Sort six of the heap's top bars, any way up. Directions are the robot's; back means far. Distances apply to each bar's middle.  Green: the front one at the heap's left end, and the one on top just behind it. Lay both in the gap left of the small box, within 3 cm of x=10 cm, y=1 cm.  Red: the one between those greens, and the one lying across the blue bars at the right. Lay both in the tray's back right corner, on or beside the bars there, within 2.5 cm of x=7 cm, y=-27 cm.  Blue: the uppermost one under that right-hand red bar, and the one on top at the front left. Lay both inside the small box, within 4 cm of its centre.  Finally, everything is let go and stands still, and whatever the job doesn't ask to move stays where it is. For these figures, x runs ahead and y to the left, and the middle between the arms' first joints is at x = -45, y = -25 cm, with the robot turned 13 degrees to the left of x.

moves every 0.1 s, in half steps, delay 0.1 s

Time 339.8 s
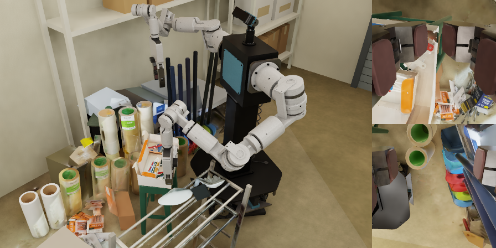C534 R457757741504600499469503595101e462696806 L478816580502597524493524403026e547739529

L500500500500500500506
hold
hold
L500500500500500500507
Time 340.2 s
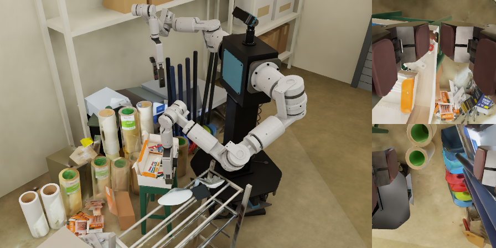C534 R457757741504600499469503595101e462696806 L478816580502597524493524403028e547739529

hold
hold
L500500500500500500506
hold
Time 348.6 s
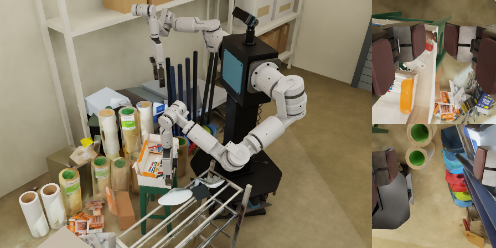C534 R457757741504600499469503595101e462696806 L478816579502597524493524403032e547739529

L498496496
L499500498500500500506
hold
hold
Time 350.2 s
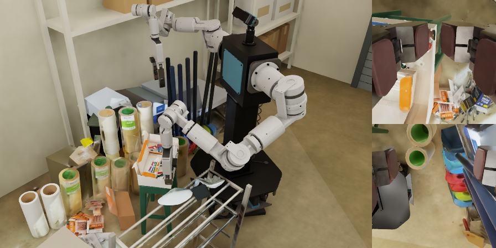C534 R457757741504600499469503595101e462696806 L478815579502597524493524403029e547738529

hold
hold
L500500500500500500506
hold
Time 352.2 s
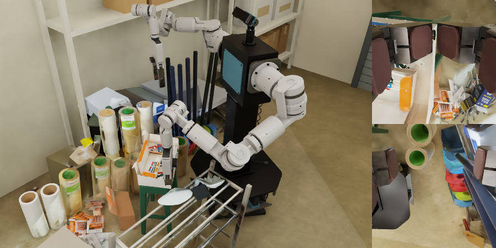C534 R457757741504600499469503595101e462696806 L478815579502597524493524403011e547738529

hold
L500500500500500500506
hold
hold
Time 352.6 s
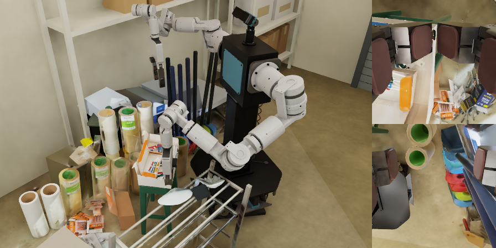C534 R457757741504600499469503595101e462696806 L478815579502597524493524403012e547738529

hold
hold
hold
hold
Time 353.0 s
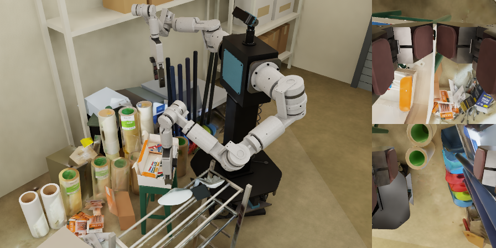C534 R457757741504600499469503595101e462696806 L478815579502597524493524403011e547738529

hold
L500500500500500500507
hold
hold
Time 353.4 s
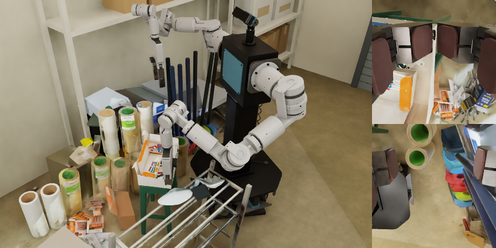C534 R457757741504600499469503595101e462696806 L478815579502597524493524403012e547738529

hold
hold
hold
hold
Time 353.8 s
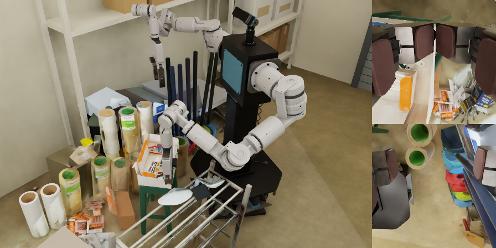C534 R457757741504600499469503595101e462696806 L478815579502597524493524403013e547738529

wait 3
L500496500
L500494500
L499490503
L498486505
L496476506
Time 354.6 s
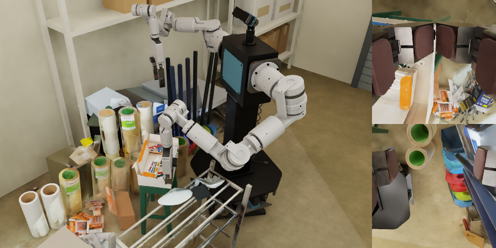C534 R457757741504600499469503595101e462696806 L478814578502597524494524403013e546737529

L496466506
L497476504e492480493
L498492501e498488490
hold
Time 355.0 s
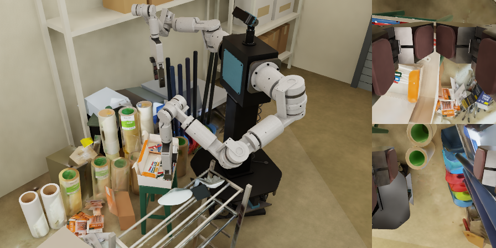C534 R457757741504600499469503595101e462696806 L478809580502597524493524403013e545735528

hold
hold
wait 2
L501502497504500500523
L502504495511500499523
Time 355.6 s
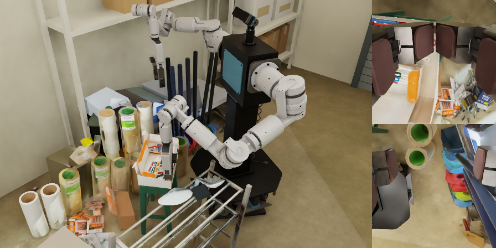C534 R457757741504600499469503595101e462696806 L477809580502597524493524403020e545734528

L502510495508500498507
L501512497506498499500
L500512500506500499500
L502512499504500500505
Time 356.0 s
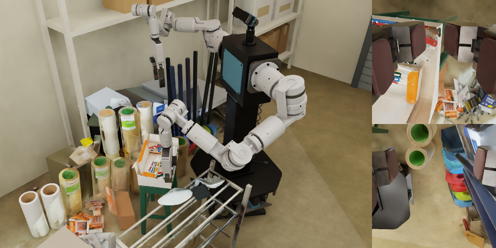C534 R457757741504600499469503595101e462696806 L478811579503595530493530405034e547736526

L500512500504500500500e508494483
L502510499e507492481
L499508494502500499506
L499506498
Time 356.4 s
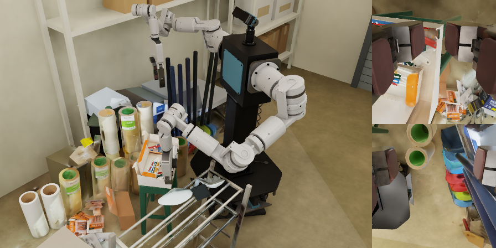C534 R457757741504600499469503595101e462696806 L478813579503595533493533406034e549735523

L500506500
L501506502502500499506
L501506502e506494489
L500504500e505494487
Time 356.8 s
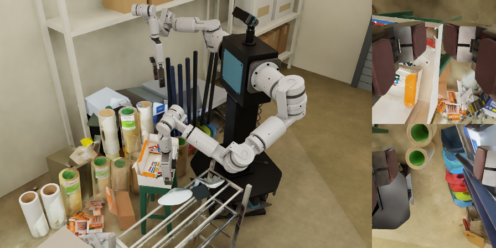C534 R457757741504600499469503595101e462696806 L478814579503594534493534406031e549735523

L499504498500500500506
L500504500
L501506502
L501506502501500502506
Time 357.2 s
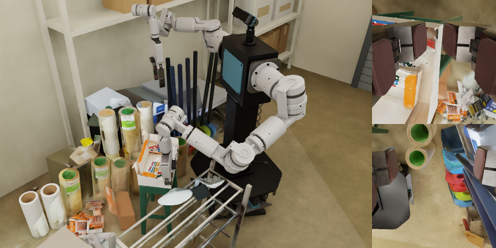C534 R457757741504600499469503595101e462696806 L477815579503594534494534406033e549735522

L501504502
L503504501
L500504500502500499506
L500506500
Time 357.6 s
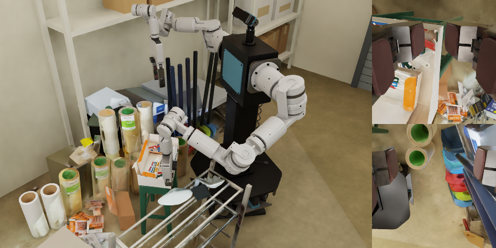C534 R457757741504600499469503595101e462696806 L478816580503594534493535406034e550736521

L500504500
L501502502
hold
hold
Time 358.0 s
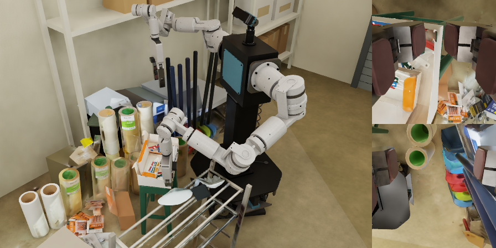C534 R457757741504600499469503595101e462696806 L478816580503594535494535407031e550736522

L500500500500500500508
hold
hold
L500500500500500500505
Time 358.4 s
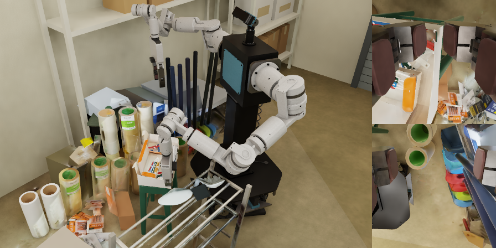C534 R457757741504600499469503595101e462696806 L478816580503594535494535407034e550736522

hold
hold
hold
hold
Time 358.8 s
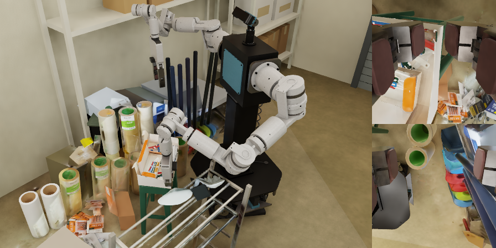C534 R457757741504600499469503595101e462696806 L478816580503594535494535407032e550736522

L500500500500500500505
hold
hold
hold
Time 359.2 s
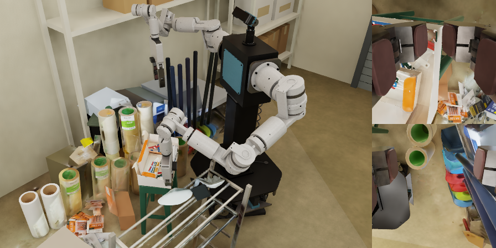C534 R457757741504600499469503595101e462696806 L478816580503594535494535407032e550736522

hold
hold
hold
hold
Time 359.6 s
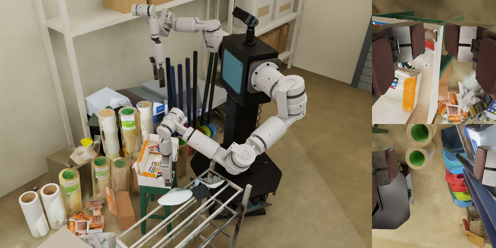C534 R457757741504600499469503595101e462696806 L478816580503594535494535407036e550736522

hold
hold
hold
hold
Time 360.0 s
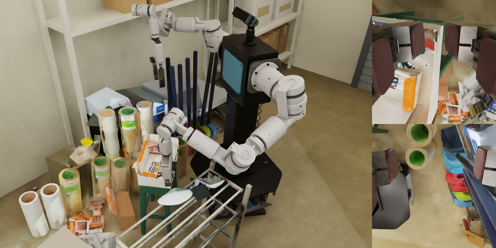C534 R457757741504600499469503595101e462696806 L478816580503594535494535407033e550736522

hold
hold
hold
hold
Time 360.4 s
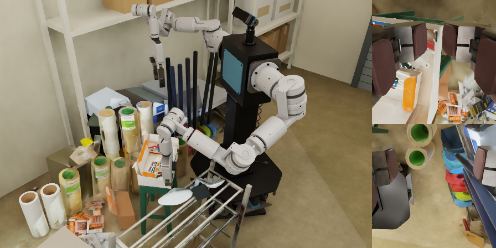C534 R457757741504600499469503595101e462696806 L478816580503594535494535407032e550736522

hold
hold
hold
hold
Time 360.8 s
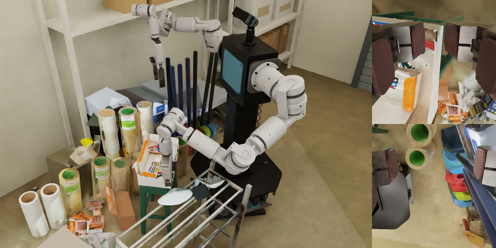C534 R457757741504600499469503595101e462696806 L478816580503594535494535407036e550736522

hold
hold
hold
hold
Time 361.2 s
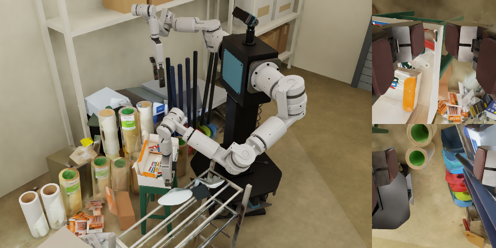C534 R457757741504600499469503595101e462696806 L478816580503594535494535407034e550736522

hold
hold
hold
hold
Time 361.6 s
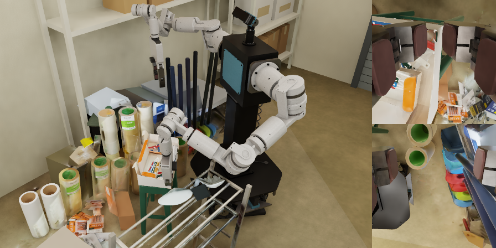C534 R457757741504600499469503595101e462696806 L478816580503594535494535407032e550736522

hold
hold
hold
hold
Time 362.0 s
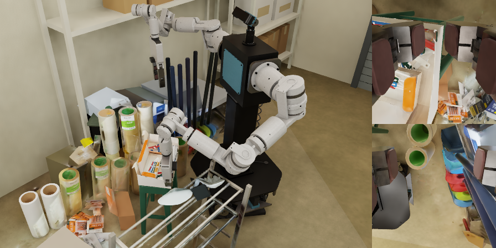C534 R457757741504600499469503595101e462696806 L478816580503594535494535407036e550736522

hold
hold
hold
hold
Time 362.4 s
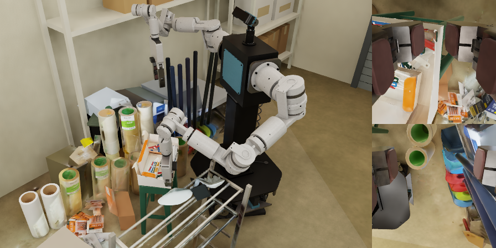C534 R457757741504600499469503595101e462696806 L478816580503594535494535407033e550736522

hold
hold
hold
hold
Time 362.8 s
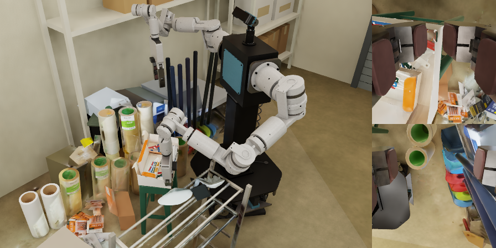C534 R457757741504600499469503595101e462696806 L478816580503594535494535407032e550736522

hold
hold
hold
hold
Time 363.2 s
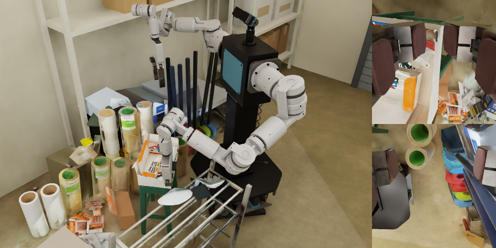C534 R457757741504600499469503595101e462696806 L478816580503594535494535407035e550736522

hold
hold
L500500500500500500505
hold
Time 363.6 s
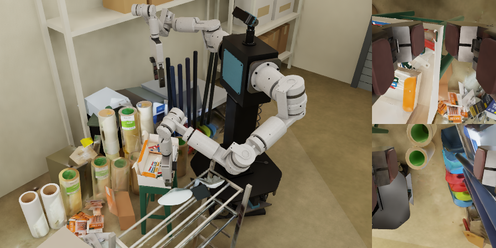C534 R457757741504600499469503595101e462696806 L478816580503594535494535407034e550736522

hold
hold
L498502501504500500500
L499504503508500498500
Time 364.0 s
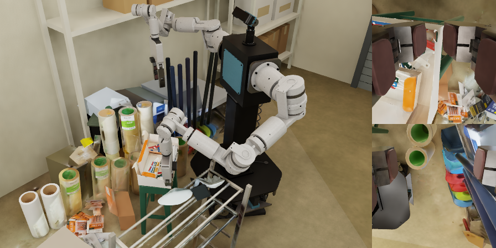C534 R457757741504600499469503595101e462696806 L478816580503593535493536407032e551736521

L498504501508500498500
L496502502509500500500
L499502503507500501500
L499502503504500500505
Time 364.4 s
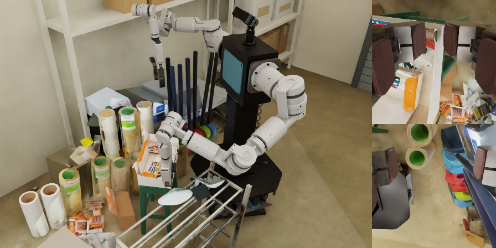C534 R457757741504600499469503595101e462696806 L477817580503591540494540409034e551736521

hold
hold
L500500500500500500506
hold
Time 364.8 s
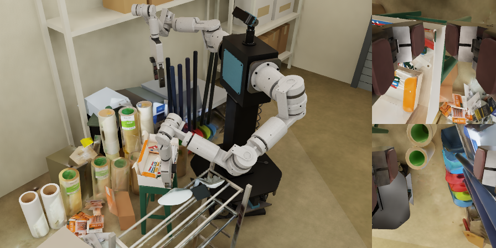C534 R457757741504600499469503595101e462696806 L478818580503591541494541409033e552737521

hold
hold
hold
hold
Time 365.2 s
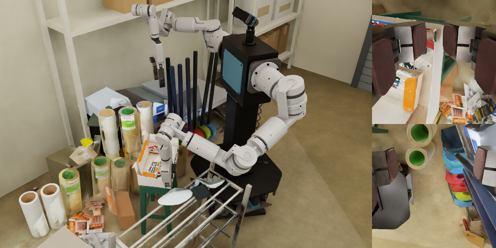C534 R457757741504600499469503595101e462696806 L478818580503591541494541409032e552737521

hold
L500500500500500500477
L499500498500500500480
L500500500
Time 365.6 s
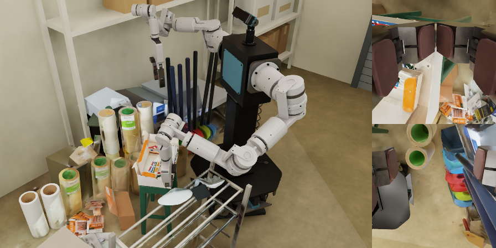C534 R457757741504600499469503595101e462696806 L478818580504591542494542409013e552737521

hold
hold
L500498500
L499496498500500500505
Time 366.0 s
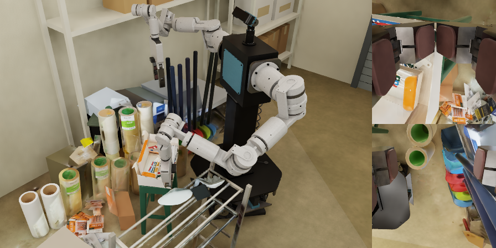C534 R457757741504600499469503595101e462696806 L477817580503591542494542409013e552737520

hold
hold
L500500500500500500507
hold
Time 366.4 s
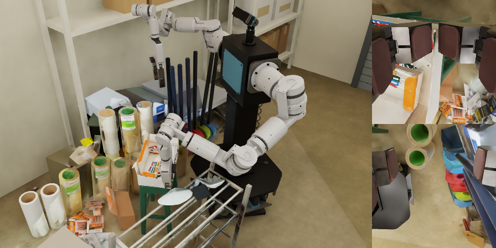C534 R457757741504600499469503595101e462696806 L478817580504591542494542409013e552737520

hold
hold
hold
hold
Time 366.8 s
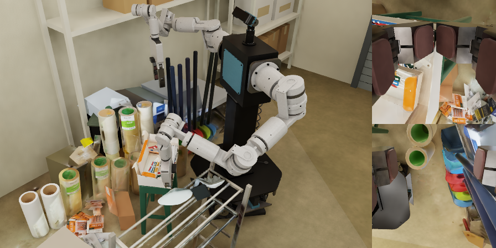C534 R457757741504600499469503595101e462696806 L478817580504591542494542409012e552737520

L500500500500500500506
hold
hold
hold
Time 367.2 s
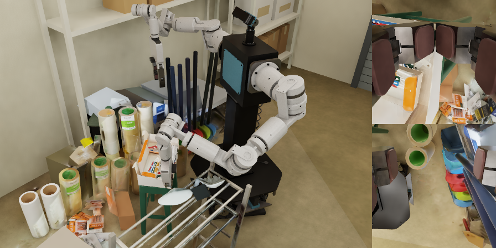C534 R457757741504600499469503595101e462696806 L478817580504591542494542409013e552737520

hold
L500500500500500500521
L500500500500500500521
L500500500500500500508
hold
